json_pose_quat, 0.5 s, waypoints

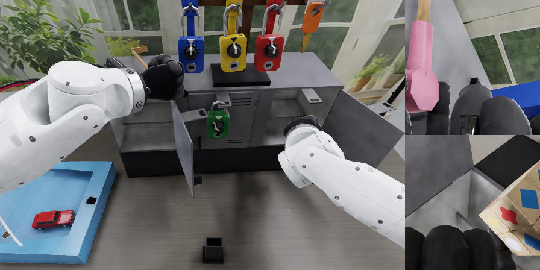R 550 -290 211, 16 -32 -93, -92 28 -26, 49, tips -47 -122 202, -32 -176 200, -16 -120 109, -5 -119 103, 9 -115 89. L 576 88 395, 80 38 -47, 46 -89 5, 29, tips -34 152 179, -19 180 175, -9 140 101, 4 137 77, 16 137 66. Camera 78 -9 697, 73 0 -69, 0 -100 0
{"right": {"position": [0.550, -0.290, 0.211], "rotation": [0.027, 0.572, -0.800, 0.180], "gripper": 0.049, "thumb": [-0.047, -0.122, 0.202], "index": [-0.032, -0.176, 0.200], "middle": [-0.016, -0.120, 0.109], "ring": [-0.005, -0.119, 0.103], "little": [0.009, -0.115, 0.089]}, "left": {"position": [0.576, 0.088, 0.395], "rotation": [0.100, -0.829, -0.214, -0.507], "gripper": 0.029, "thumb": [-0.034, 0.152, 0.179], "index": [-0.019, 0.180, 0.175], "middle": [-0.009, 0.140, 0.101], "ring": [0.004, 0.137, 0.077], "little": [0.016, 0.137, 0.066]}}

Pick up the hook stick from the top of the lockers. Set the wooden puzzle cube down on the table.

{"right": {"position": [0.470, -0.188, 0.107], "rotation": [0.031, 0.559, -0.809, 0.181], "gripper": 0.024}, "left": {"position": [0.561, 0.127, 0.419], "rotation": [-0.171, -0.780, -0.274, -0.536], "gripper": 0.000, "thumb": [-0.035, 0.152, 0.179], "index": [-0.020, 0.180, 0.176]}}
